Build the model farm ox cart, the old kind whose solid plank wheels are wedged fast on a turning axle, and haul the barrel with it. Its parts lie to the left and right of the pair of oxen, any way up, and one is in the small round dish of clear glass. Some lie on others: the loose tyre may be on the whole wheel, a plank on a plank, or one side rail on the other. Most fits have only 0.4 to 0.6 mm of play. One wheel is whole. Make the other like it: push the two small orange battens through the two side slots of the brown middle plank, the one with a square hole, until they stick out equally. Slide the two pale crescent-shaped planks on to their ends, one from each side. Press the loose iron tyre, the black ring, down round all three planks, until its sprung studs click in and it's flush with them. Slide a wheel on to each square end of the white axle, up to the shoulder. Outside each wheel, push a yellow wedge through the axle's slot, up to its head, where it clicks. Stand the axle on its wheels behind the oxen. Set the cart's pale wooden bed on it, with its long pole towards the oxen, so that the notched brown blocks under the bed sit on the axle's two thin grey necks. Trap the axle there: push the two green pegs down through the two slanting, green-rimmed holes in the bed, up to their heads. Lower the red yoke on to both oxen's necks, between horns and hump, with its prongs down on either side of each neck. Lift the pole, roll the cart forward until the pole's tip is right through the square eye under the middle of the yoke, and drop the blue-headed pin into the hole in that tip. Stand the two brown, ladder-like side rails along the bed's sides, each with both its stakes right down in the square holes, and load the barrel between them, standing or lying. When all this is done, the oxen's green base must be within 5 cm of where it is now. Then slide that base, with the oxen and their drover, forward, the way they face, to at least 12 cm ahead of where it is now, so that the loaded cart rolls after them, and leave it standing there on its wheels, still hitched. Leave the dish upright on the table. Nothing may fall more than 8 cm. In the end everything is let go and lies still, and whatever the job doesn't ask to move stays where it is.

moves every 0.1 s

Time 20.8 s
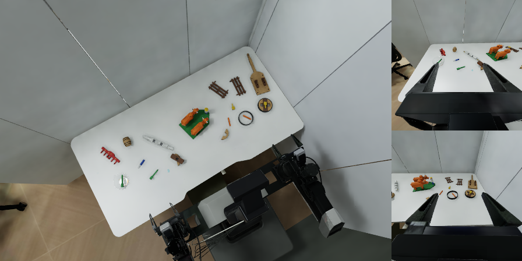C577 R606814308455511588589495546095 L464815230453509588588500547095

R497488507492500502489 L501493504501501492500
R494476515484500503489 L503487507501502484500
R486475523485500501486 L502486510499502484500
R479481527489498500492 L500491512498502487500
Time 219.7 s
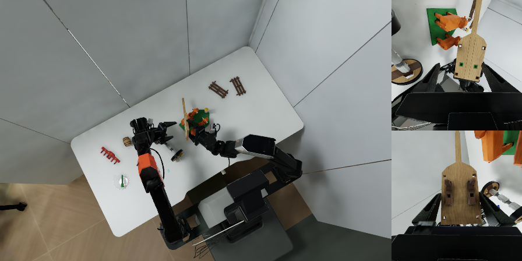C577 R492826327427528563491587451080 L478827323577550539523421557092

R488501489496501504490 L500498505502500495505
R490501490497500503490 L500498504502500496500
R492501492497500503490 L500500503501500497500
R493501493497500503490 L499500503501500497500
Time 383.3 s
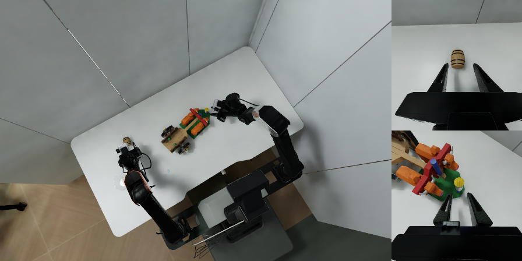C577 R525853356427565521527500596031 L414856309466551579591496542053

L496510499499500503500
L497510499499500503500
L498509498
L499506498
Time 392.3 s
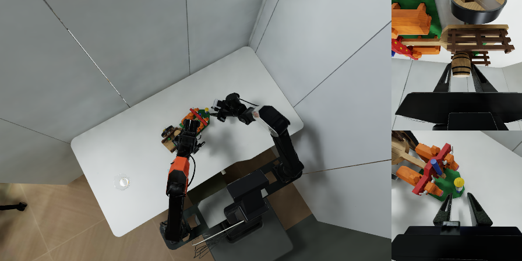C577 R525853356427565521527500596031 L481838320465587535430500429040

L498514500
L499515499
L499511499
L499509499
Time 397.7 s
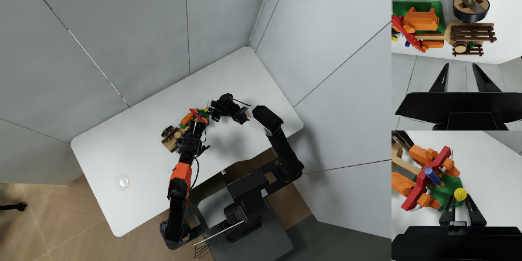C577 R517858357426564521527500596018 L486826315465587535430500429050

hold
R503500504
R507500507
R511500511
R516500516
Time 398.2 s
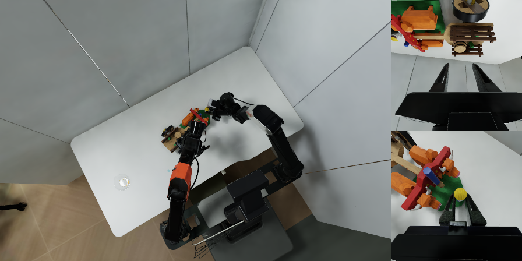C577 R518858358425564519525500597018 L486826315465587535430500429050

R519501520
R521501521
R521501520
R520501520
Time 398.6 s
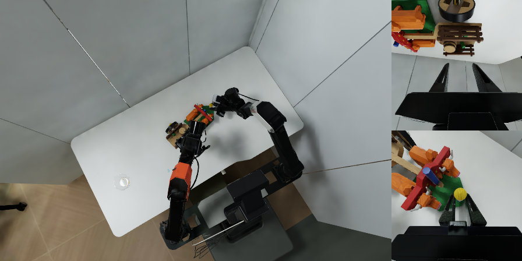C577 R524858364425564519525501597018 L486826315465587535430500429050

R520501520
R520501520
R520501520
R520500520
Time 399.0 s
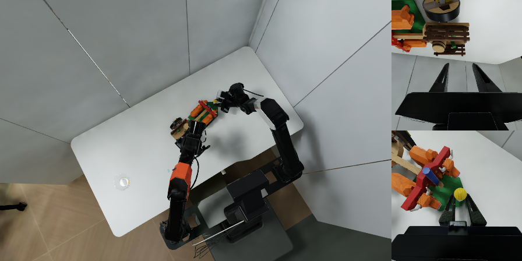C577 R530858370425564519525501597018 L486826315465587535430500429050

R520500520
R520500520
R519500519
R517500517
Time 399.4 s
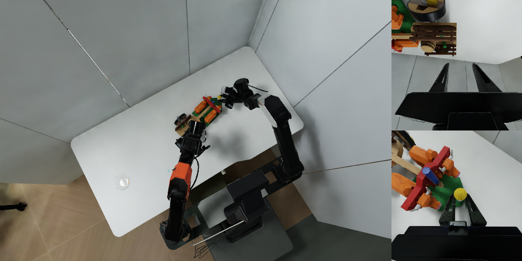C577 R536858375426564519525501597018 L486826315465587535430500429050

R514501514
R512501511
R511501510
R511500510
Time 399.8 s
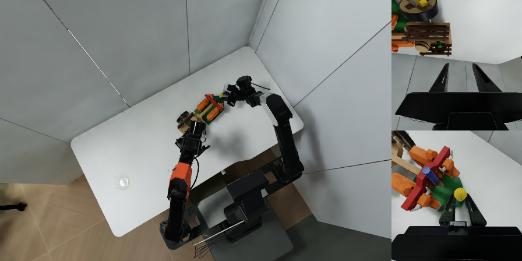C577 R538858378425564519525500597018 L486826315465587535430500429050

R509500508
R509501508
R510501508
R510501508
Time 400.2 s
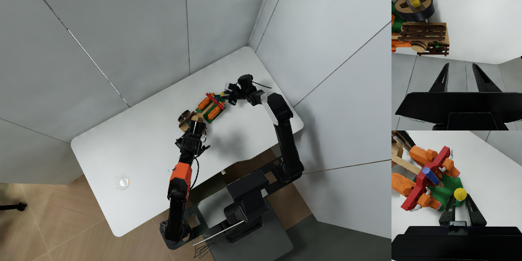C577 R540858380425564519525500597018 L486826315465587535430500429050

R508501507
R506500505
R505500503
R505501503
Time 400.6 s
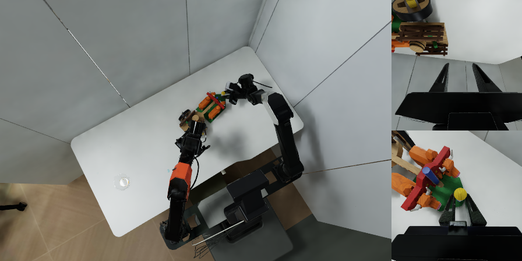C577 R541858380426564519526500597018 L486826315465587535430500429050

R505501503
R505501503
R504501502
R503501502
R502501501
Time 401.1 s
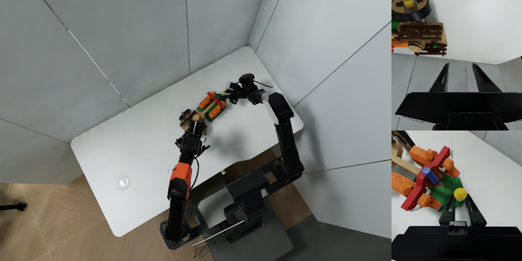C577 R541858381426564520526500597018 L486826315465587535430500429050

hold
hold
R501501501501500500516
R500500501501500500516
R500500500500500500512
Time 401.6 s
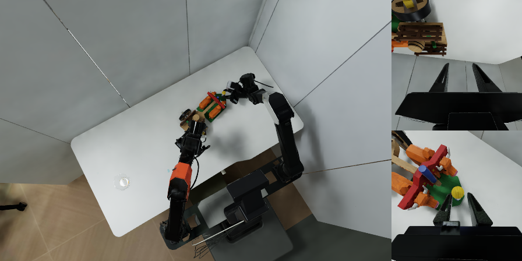C577 R543858382426564521527500596032 L486826315465587535430500429050

R497500497
R497499497
R497499498
R498500498
R504496497
R510491495
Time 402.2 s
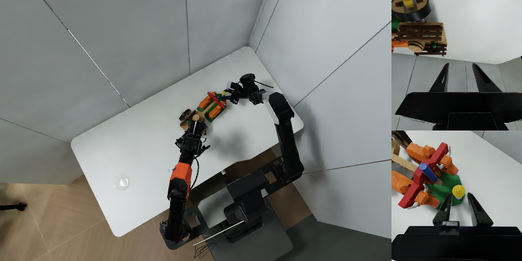C577 R543858381426565520527500596032 L486826315465587535430500429050

R517481495
R522472496
R524469497
R523469496
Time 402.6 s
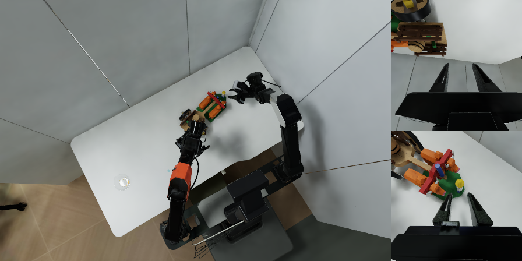C577 R550848379426564520526500597032 L486826315465587535430500429050

R514481498
R506492500
hold
R501502499
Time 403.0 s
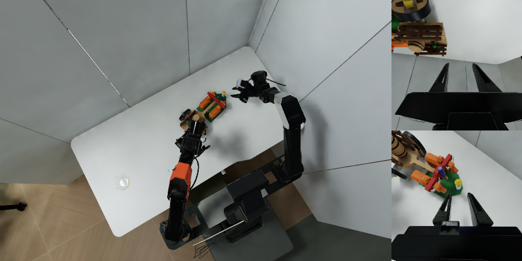C577 R553844379426564521527499596032 L486826315465587535430500429050

R501502499
hold
hold
hold
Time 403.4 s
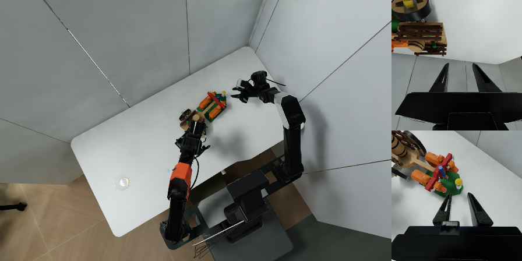C577 R553844378426564521527499596032 L486826315465587535430500429050

hold
hold
hold
hold
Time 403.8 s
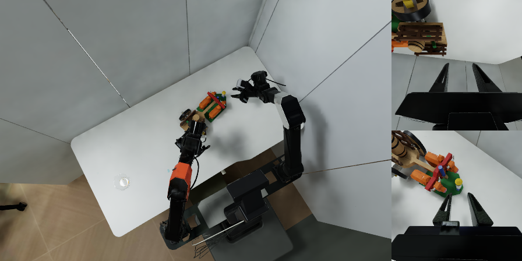C577 R553844378426564521527499596032 L486826315465587535430500429050

hold
hold
hold
hold
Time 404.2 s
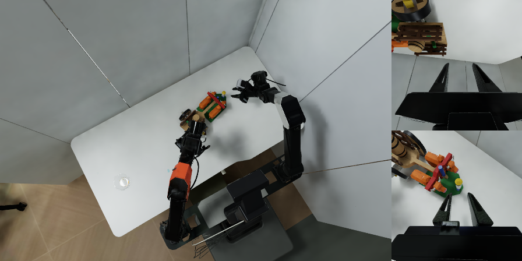C577 R553844378426564521527500596032 L486826315465587535430500429050

hold
hold
hold
hold
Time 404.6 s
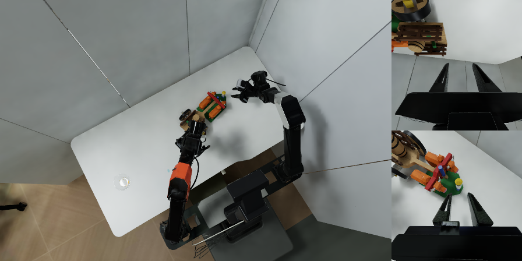C577 R553844378426564521527500596032 L486826315465587535430500429050

done
